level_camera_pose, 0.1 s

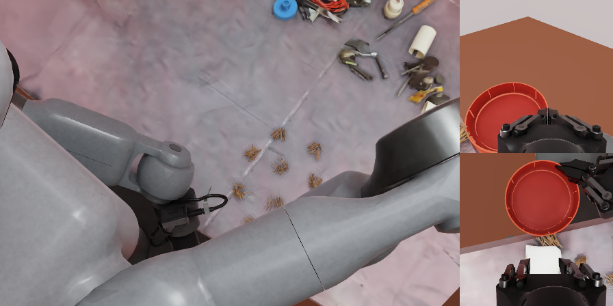R 77 1235 52, 3 100 3, -73 0 68, 47. L -50 1267 -42, 22 58 -78, -97 4 -25, 4. Camera 1250, 0 98 19, 100 0 0
R519809263503600503427500568047 L488817240522558422403504475004

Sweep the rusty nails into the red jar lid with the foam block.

R513807258501600502432499574002 L488816239523558422403504475000
